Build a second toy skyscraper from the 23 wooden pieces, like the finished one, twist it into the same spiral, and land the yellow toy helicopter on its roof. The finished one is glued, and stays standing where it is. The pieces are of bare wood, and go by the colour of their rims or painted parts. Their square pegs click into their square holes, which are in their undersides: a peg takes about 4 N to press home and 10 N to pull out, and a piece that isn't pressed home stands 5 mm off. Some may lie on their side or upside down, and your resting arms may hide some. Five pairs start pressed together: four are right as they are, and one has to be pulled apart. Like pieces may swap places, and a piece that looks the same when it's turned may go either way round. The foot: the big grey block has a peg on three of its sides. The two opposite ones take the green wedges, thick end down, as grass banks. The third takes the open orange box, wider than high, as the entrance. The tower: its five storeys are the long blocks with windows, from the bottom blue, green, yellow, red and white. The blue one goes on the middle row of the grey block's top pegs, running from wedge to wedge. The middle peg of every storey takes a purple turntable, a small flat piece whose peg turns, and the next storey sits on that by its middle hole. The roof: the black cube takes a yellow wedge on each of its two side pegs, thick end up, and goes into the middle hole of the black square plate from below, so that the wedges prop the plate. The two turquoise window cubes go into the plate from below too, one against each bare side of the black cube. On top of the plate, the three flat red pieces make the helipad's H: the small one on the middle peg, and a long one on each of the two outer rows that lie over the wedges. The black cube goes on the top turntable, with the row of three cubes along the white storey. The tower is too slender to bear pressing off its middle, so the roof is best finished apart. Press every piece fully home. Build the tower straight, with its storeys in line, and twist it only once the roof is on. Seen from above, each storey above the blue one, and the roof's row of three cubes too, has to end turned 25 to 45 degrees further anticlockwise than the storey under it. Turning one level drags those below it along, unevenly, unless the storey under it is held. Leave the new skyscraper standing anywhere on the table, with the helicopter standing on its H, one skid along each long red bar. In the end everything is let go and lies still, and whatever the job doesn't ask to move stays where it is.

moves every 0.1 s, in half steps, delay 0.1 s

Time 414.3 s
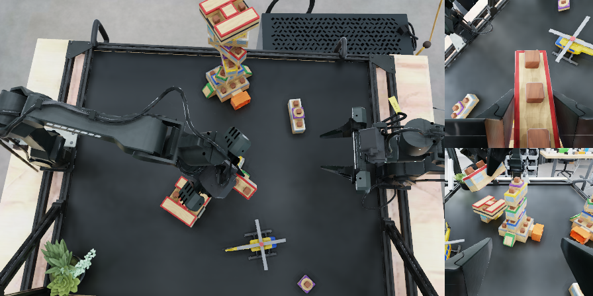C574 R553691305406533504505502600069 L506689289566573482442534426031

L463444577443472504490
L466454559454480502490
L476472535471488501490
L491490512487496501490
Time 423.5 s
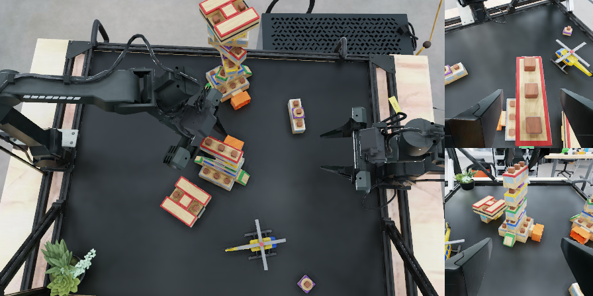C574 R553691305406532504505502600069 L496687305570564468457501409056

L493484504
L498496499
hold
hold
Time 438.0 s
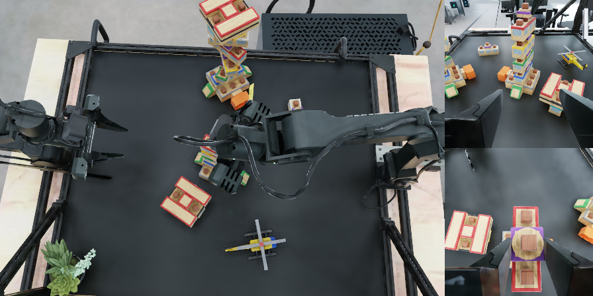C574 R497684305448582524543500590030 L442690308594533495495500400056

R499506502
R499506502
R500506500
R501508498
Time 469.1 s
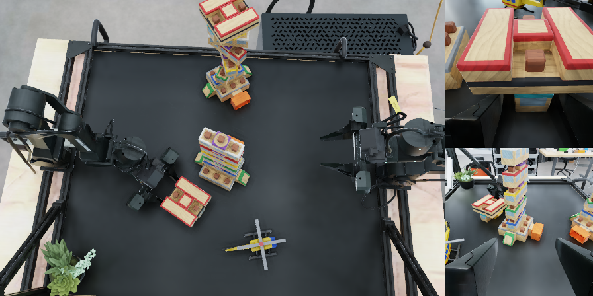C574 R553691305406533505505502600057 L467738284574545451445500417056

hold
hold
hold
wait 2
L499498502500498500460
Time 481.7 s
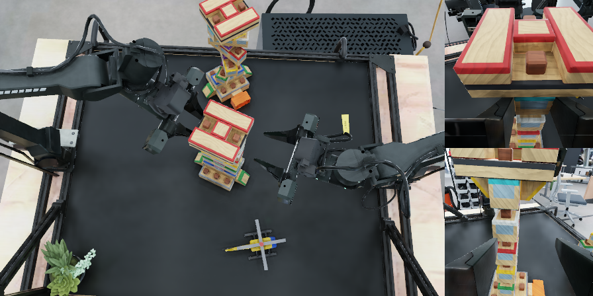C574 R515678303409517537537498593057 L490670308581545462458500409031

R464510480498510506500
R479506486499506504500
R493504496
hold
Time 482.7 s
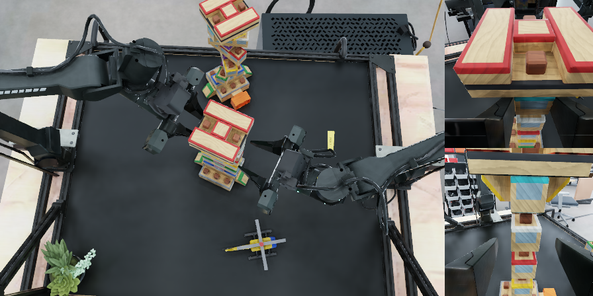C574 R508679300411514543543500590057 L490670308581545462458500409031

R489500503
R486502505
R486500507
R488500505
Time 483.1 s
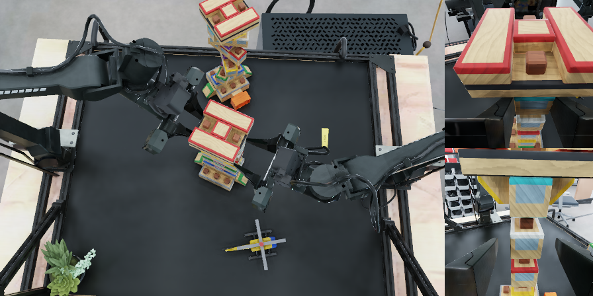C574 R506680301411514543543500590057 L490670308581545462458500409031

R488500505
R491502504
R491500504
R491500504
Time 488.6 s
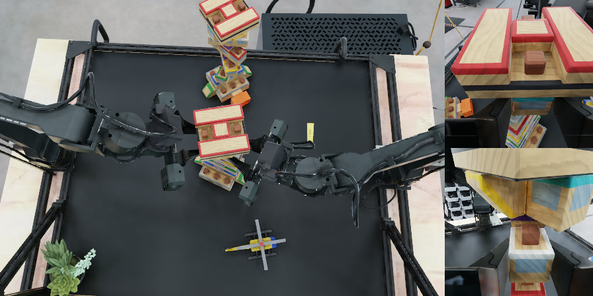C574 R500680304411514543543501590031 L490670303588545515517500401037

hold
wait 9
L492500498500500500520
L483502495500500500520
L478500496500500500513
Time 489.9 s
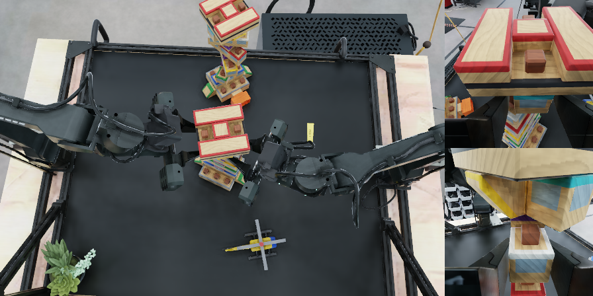C574 R500680304411514543543501590031 L489670303588544515517500401049

L480500497
L485500496
L486500498
L486502498
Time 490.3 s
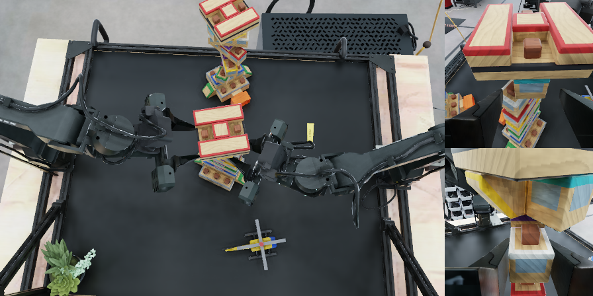C574 R500680304411514543543501590031 L485670303588544515517501401056

L486500498
L488500499
L490500497
L492500500
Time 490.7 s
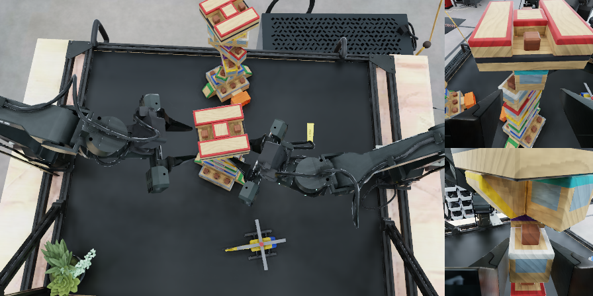C574 R500680304411514543543501590031 L483670302588544515517501401056

L490500497
L490500497
L490502499
L490500499
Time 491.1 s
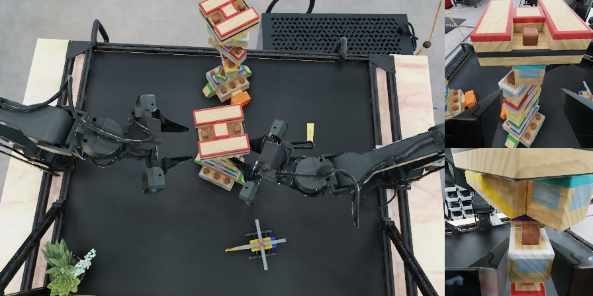C574 R500680304411514543543501590031 L481670302588544515517501401056

L490502497
L490502497
L490500497
L492500500
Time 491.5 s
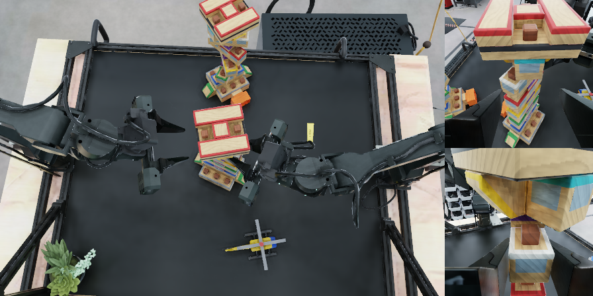C574 R500680304411514543543501590031 L479670302588544515517501401056

L496498501
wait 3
L502502499
L506504502498502499500
L511514505496506501500
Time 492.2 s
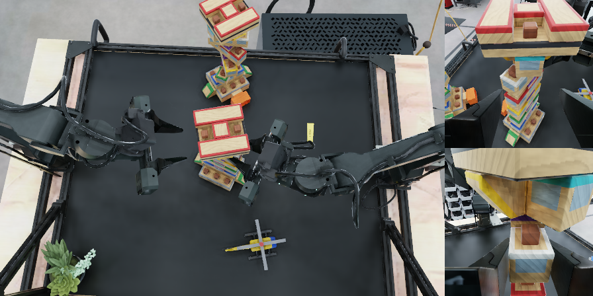C574 R500680304411514543543501590031 L478670302588544515517501401056

L514524508494512500500
L518532511494514498500
L519530513493516496500
L518532517493520496500
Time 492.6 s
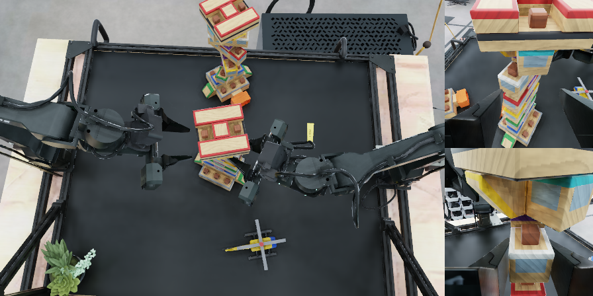C574 R500680304411514543543501590031 L481675303590544507510496401056

L516532519493522494500
L509534521494524490500
L504532524495524488500
L495528526495526486500
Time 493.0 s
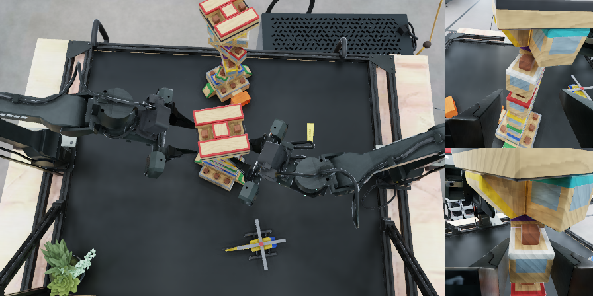C574 R500680304411514543543501590031 L484681308592539491495490401056

L489524526498526485500
L481524524500524484500
L476520523503524482500
L470520519503522482500
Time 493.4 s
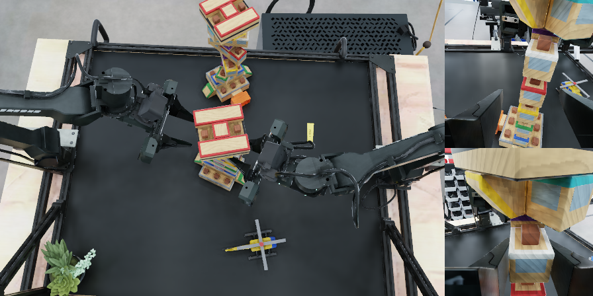C574 R500680304411514543543501590031 L481685313592528475477490403056

L469514517505520483500
L466512512504518485500
L468510512506516485500
L471512507505514489500
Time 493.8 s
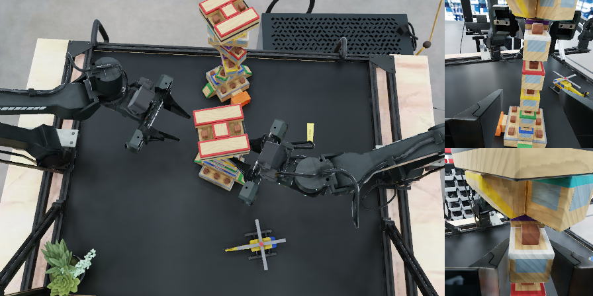C574 R500680304411514543543501590031 L475688316591518463463495407056

L478508505504510491500
L487504501503506495500
L494502500
hold
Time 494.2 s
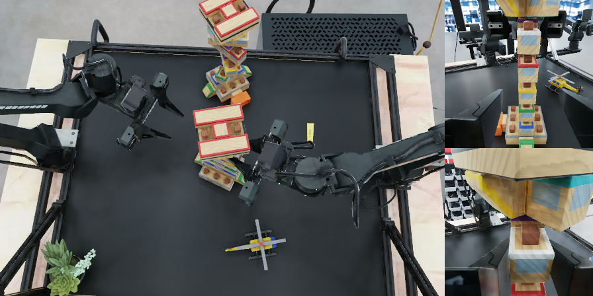C574 R500680304411514543543501590031 L471689317590514458457500410056

hold
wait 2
L512502495
L523502491
L526502486
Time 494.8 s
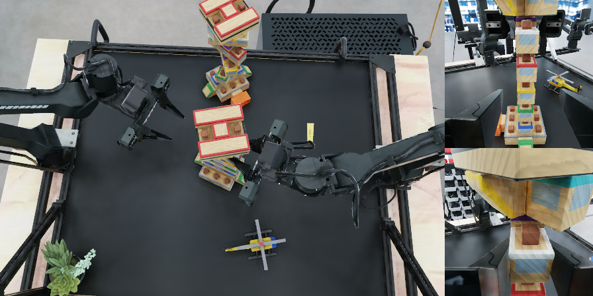C574 R500680304411514543543501590031 L472689316589514457457500410056

L526502486
L528504487
L520500495
L518500494
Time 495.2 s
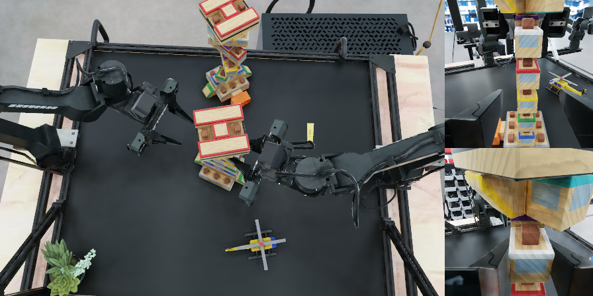C574 R500680304411514543543501590031 L478690314589514457457500410056

L523502490
L528502489498498499500
L525502490
L523504490
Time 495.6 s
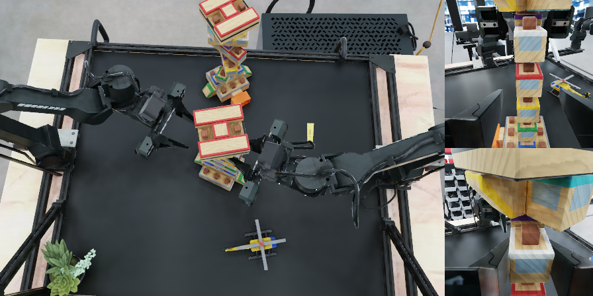C574 R500680304411514543543501590031 L482690312590514458457500410056

L519502492
L517502492
L516500494
L516502494
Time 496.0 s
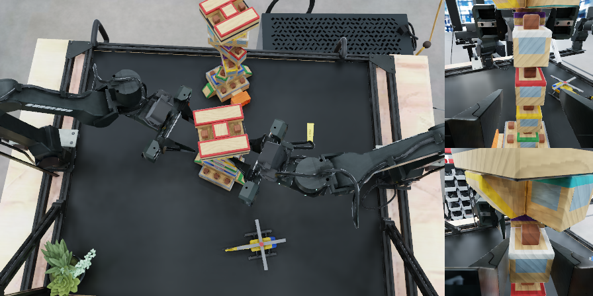C574 R500680304411514543543501590031 L486691310590514458457500410056

L514502493
L514500495
L512502495
L511500497
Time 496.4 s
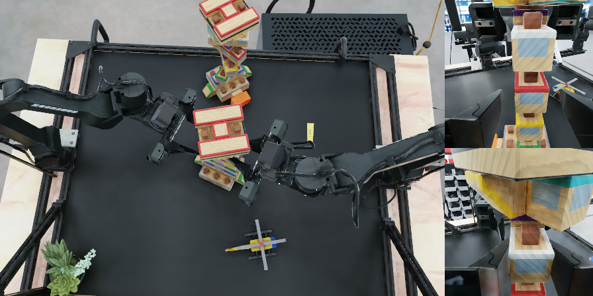C574 R500680304411514543543501590031 L488691309590514458457500410056

L511500497
L511500497
L509502496
L509500496
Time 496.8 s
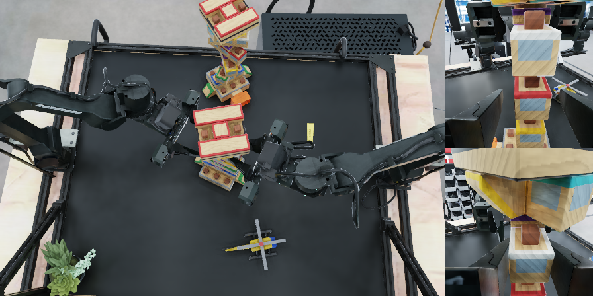C574 R500680304411514543543501590031 L490692308590514458457500410056

L509500496
L509502496
L511502499
L511500497
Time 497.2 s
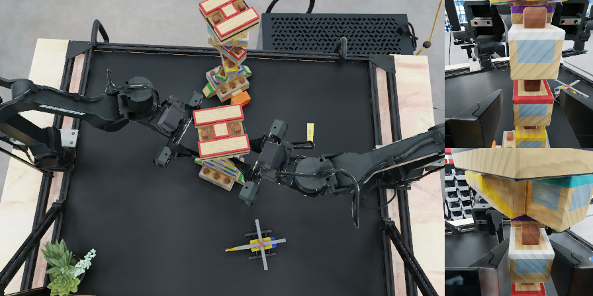C574 R500680304411514543543501590031 L492692307590514458457500410056

L509500498
L506500500
L504500499
hold
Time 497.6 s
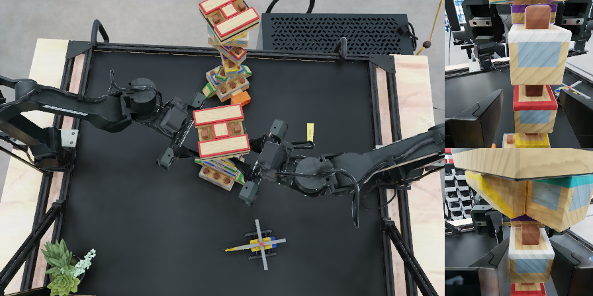C574 R500680304411514543543501590031 L493692306590514458457500410056

hold
hold
hold
L499500502501500498460
L499500502501500498460
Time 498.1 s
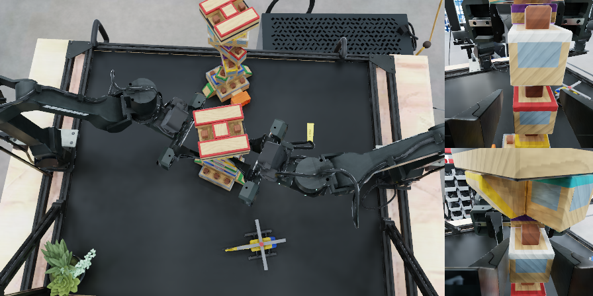C574 R500680304411514543543501590031 L493692306590514458457500410051

L500502500500500500460
L500502500500500500469
L500500500500500500469
L500500500500500500469
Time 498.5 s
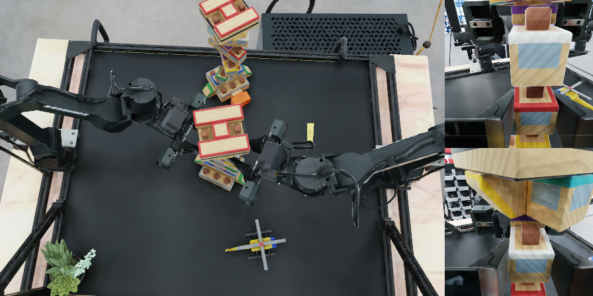C574 R500680304411514543543501590031 L493692306590513458457501409031

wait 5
R500500500500490500490
R501500502502482501490
R503500505502472501490
R501500502502464501490
R501500504502460501490
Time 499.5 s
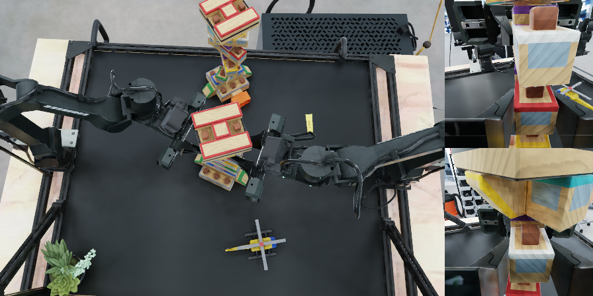C574 R500680304405514529530501595031 L494692306590513458458500409031

R501500504502460499490
R501500504502460499490
R499502504502460501490
R499500502502464501490
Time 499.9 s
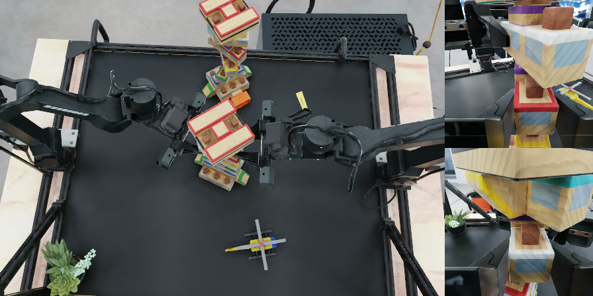C574 R500680305401514502502502600031 L493692306590513458457500410031

R499502502502470501490
R499500502502480501490
R499502502502484499490
R500500500500492500490
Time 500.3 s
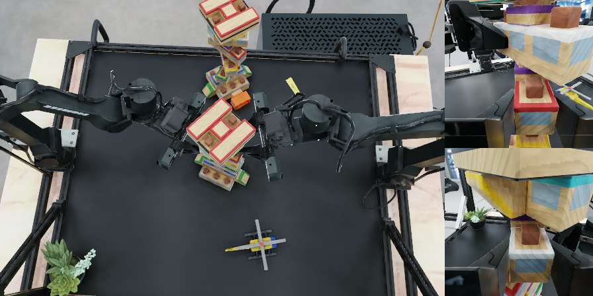C574 R500680306402513484484502599031 L493692306590513458457500410031

hold
hold
hold
hold
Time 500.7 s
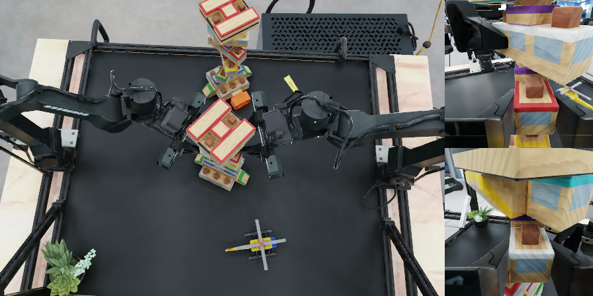C574 R500680306403513481481502598031 L493692306590513458457500409031

R500500500500500500527
R500500500501500498527
R500500500502500501523
R498500499500500500505
hold
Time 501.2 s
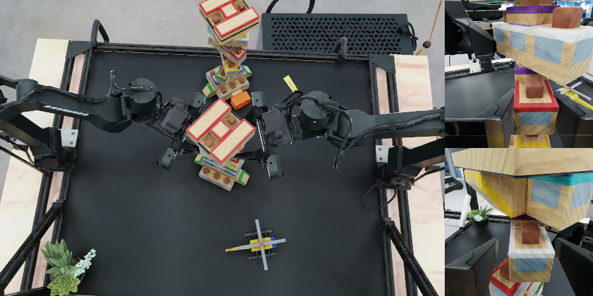C574 R500680306403514481481502598056 L493692306590513458458500409031

hold
hold
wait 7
R512500501
R524496504
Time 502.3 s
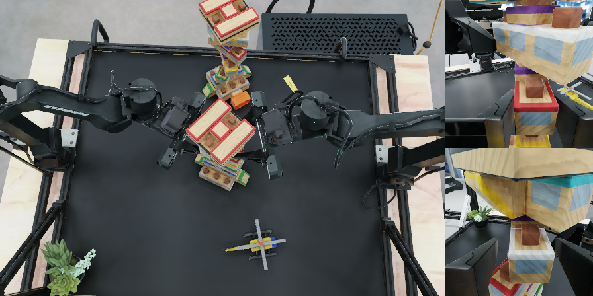C574 R500680306403514481481502598056 L493692306590513458458500409031

R530498506
R530498506
R531498508
R523498506
